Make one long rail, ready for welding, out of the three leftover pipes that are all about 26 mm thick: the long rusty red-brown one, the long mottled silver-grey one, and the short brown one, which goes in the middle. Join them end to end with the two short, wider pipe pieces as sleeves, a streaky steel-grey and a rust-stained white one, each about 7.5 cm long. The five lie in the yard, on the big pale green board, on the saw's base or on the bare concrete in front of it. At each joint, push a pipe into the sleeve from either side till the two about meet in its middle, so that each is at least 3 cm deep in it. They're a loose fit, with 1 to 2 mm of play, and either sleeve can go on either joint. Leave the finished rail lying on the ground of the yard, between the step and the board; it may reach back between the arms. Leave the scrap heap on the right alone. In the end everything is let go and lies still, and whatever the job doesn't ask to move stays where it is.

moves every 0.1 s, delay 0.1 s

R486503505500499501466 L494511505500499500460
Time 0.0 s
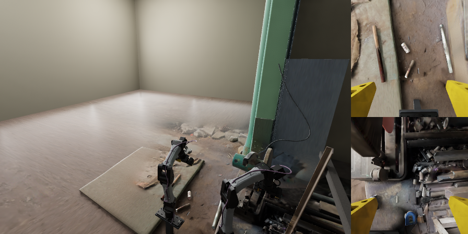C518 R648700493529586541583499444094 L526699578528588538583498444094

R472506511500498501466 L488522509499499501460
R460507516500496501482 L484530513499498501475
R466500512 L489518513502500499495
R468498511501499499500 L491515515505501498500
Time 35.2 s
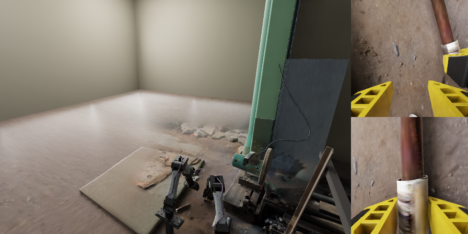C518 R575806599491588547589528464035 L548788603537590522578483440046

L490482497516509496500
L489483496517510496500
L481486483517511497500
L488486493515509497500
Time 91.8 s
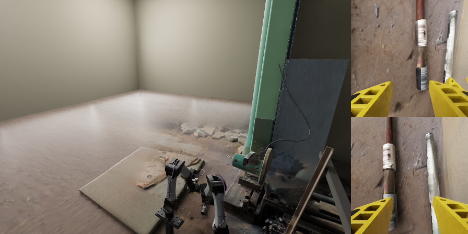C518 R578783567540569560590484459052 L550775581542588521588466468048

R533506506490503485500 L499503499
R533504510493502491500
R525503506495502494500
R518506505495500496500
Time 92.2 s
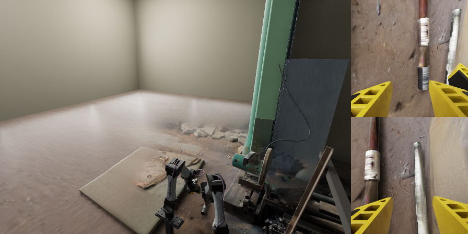C518 R587783572549567556586473458052 L550776581541589520589466469048

R513508505495499497500
R512508507496499498500
R511508507497500499500
R509508505497500500500
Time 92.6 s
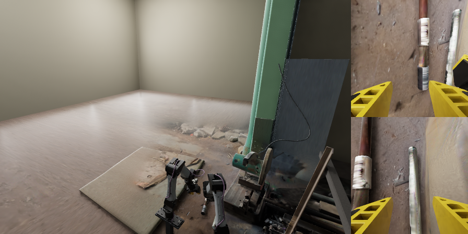C518 R591784575550567555586469459052 L550776581541589520589466469048

R506508505497499500500
R504507504497499500500
R505507504
R505507504
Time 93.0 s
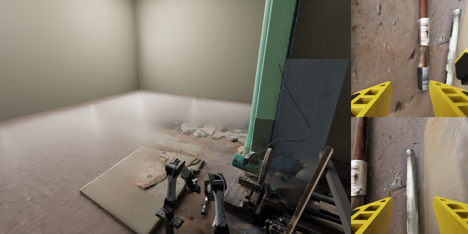C518 R593784577550567555586469459052 L550776581541589520589466469048

R504508502
R502508500497499501500
R500508498497499501500
R499507498
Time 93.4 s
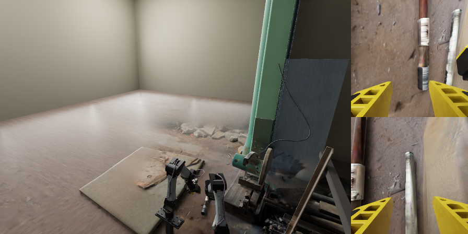C518 R594784578550567555586469459052 L550776581541589520589466469048

R498507498
R498507498
R499506498
R499505498
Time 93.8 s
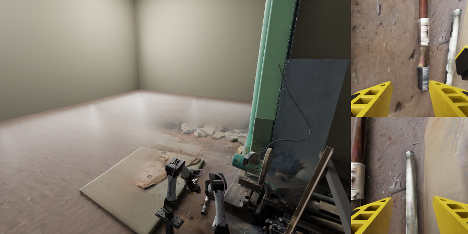C518 R594785578550567555586469460052 L550776581541589520589466469048

R499503498
R500501498
hold
hold
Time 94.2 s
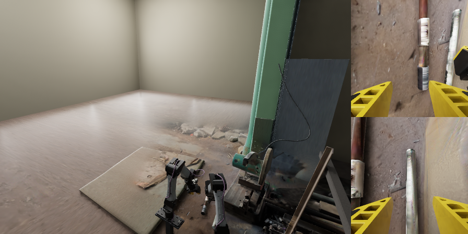C518 R594786578549568554586469460052 L550776581541589520589466469048

hold
hold
R508511507501500500491
R515521513501500500491
R517523515501500500495
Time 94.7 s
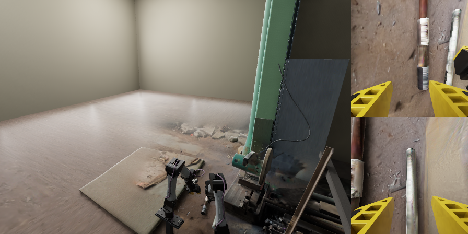C518 R595788579549569553586469460044 L550776581541589520589466469048

R517525514
R514520514503499499500
R512517516504499499500
R508510512504499499500
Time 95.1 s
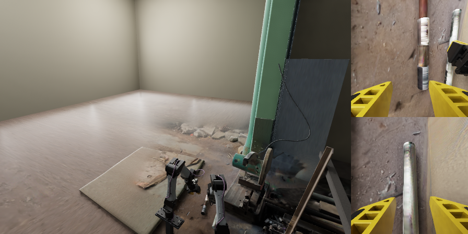C518 R601798581550570552586468460044 L550776581541589520589466469048

R506509507503499499500
R504507505504499499500
R504509504503499499500
R504510503
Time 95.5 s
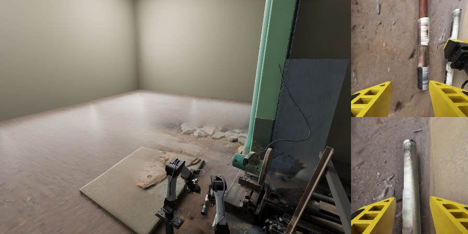C518 R602802582550569553586468460044 L550776581541589520589466469048

R505509502
R504505503
R503504504
R503504504503499500500
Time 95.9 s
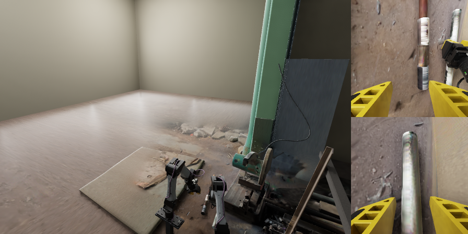C518 R603805581550569552586468460044 L550776581541589520589466469048

R503506503
R503505502
R502502502
R501500502
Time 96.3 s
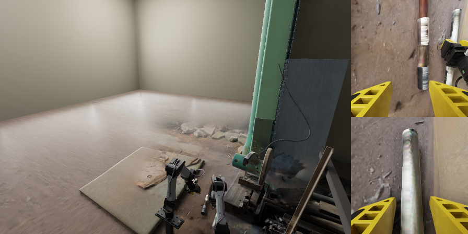C518 R604806582550569553586469460044 L550776581541589520589466469048

R501500502
hold
hold
hold
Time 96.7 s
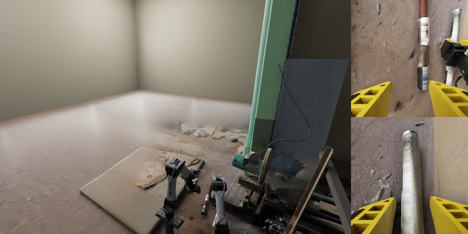C518 R604806582549568554586469460044 L550776581541589520589466469048

hold
hold
hold
R500501498
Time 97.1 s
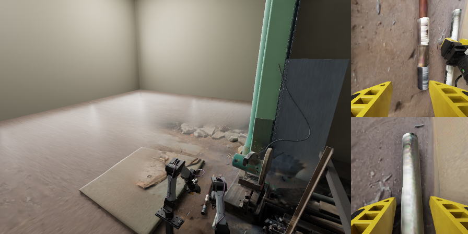C518 R604806583550567555586469460044 L550776581541589520589466469048

R499501498
R499501498
R500501498
R499501498
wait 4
R500501500500500500468 L500500501500500500507
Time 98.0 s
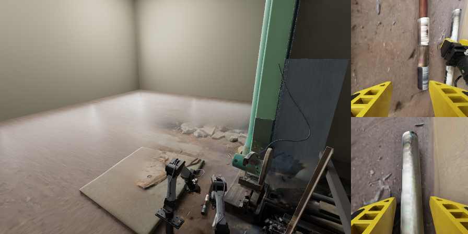C518 R604806582549568555586469460037 L550776581541589520589466469050

R500502500500500500468 L500500501500500500507
R500502500500500500483
R500502500500500500487
R500502500500500500486
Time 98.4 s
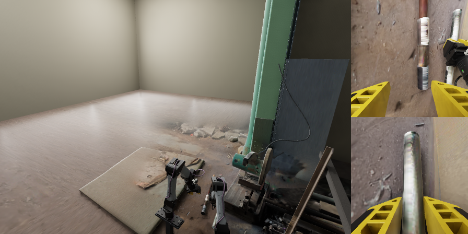C518 R604806582549568555586469460027 L550776581541589520589466469055

R500502500500500500486
R497492501502500499490
R495483502504500498490
R486476493506500499490
R479470485508500501490
R471471478508500504490
R469471480510500507490
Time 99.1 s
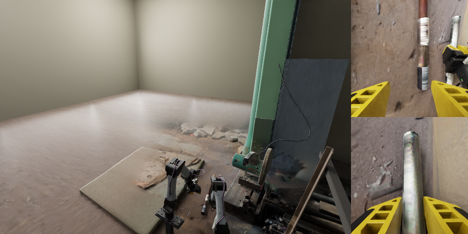C518 R599806573548569554587470461027 L550776581541589520589466469055

R470471484513500509490
R478470495513500507490
R478470497514500508490
R475470497516500509490
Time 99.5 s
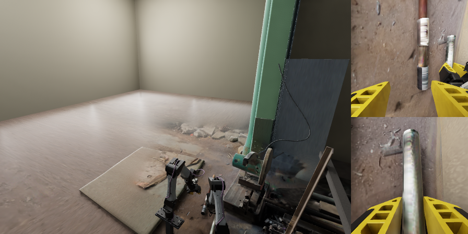C518 R592806563543572555589476462027 L550776581541589520589466469055

R470470490516500510490
R475470499516500508490
R475470501516501509490 L506508493500501502500
R474470500517501510490 L513517487499502505500
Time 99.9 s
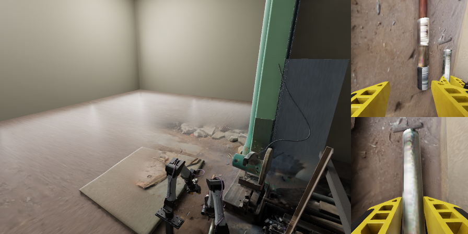C518 R584806553536574557591484462027 L550776581541589520589466469055

R470470492517501511490 L518523482499502507500
R475472499516501509490 L516518486500501505500
R475473499516501510490 L516516490502500505500
R473473499517501511490 L517516492502499505500
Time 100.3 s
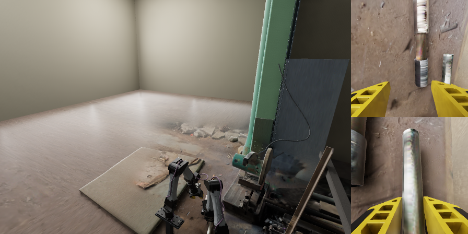C518 R577805543530575559592492463027 L555783574536592514589470467055

R469473492517501512490 L520521489502500506500
R473475499516501510490 L516517490502500505500
R473476500516502511490 L514517491502499505500
R471476499517503512490 L514518493502499505500
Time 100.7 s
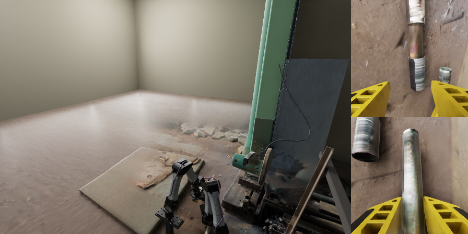C518 R570804534524575562593500464027 L560790570531594511590475465055

R467477492516502513490 L517522490502500505500
R473479497515503511490 L513518491502500504500
R476480502515505511490 L508520495502499502500
R477480507515506511490 L506520500503498501500
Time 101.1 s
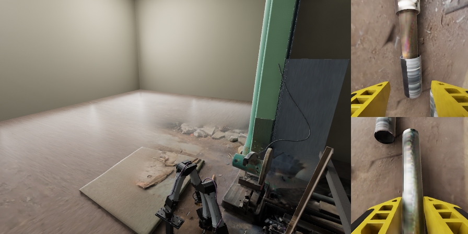C518 R562803527516574565594509467027 L565797566527596509591478464055

R477482505513505510490 L507521501504498500500
R482486504511505508490 L506516500504498500500
R486488505510505507490 L506510501504499499500
R488488507509505506490 L505506502504499499500
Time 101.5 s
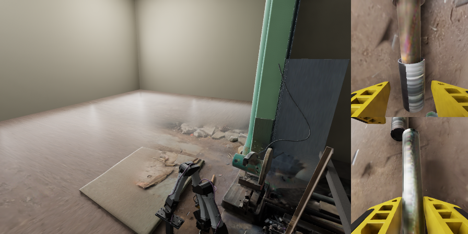C518 R556802525511572569593517468027 L566803566527596510591479465055

R488488507509505506490 L503505502503499500500
R489488507508504505490 L501505500
R489489507508504505490 L501505500
R490489507508504505490 L501505500
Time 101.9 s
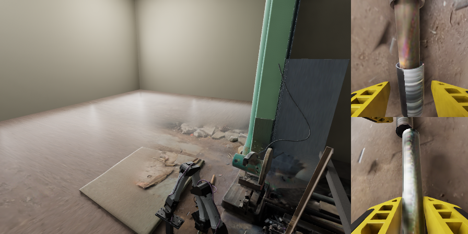C518 R553802524509571570592520468027 L567804567527596511591478465055

R489490507508504504490 L501505499
R491489508508504504490 L501504499
R493489510507504504490 L501503499
R496489511507504503490 L500502499
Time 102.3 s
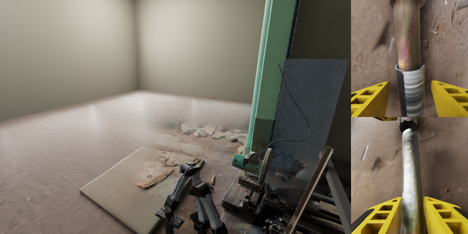C518 R551802523508570571592522468027 L567804567527596511591478465055

R497489511507504503490 L500502499
R497489510507504502490 L500502499
R497489510507503502490 L499502499
R497490509506503502490 L498502499
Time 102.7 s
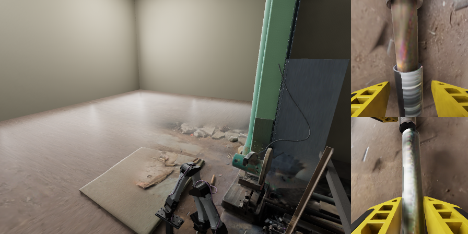C518 R551802524510569572591523466027 L567805567527595513591479465055

R496491508505502503490 L497502500
R496493506504501502490 L497502499
R496494505503500502490 L497502498
R497495504 L497501498
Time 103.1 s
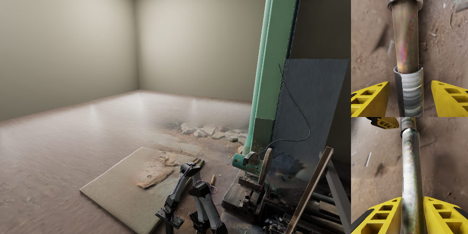C518 R550801525510567574591525465027 L567805567527595514591479465055

R498496503 L497501498
R499498502 L498501498
L499501498
hold
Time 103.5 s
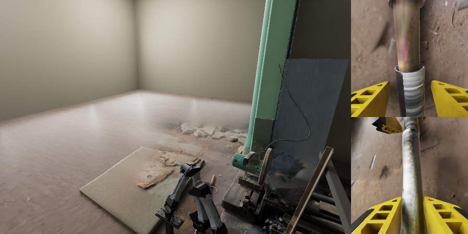C518 R550799526509566575590527466027 L567805567527596513591479465055

hold
L500500499500500500465
L500500499500500500465
L500500499500500500481
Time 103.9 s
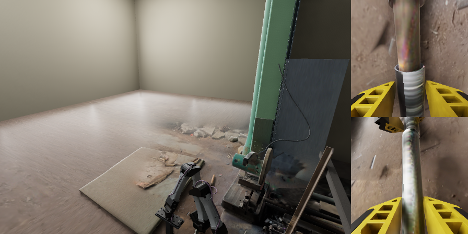C518 R550799526509566575590527466027 L567805566527596513591479465035

L499500500500500500486
L499500500500500500486
L499500500500500500486
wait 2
R500502500
R501502501
R501503502500499499490 L500495500497500501490
R502504503 L500491500493500502490
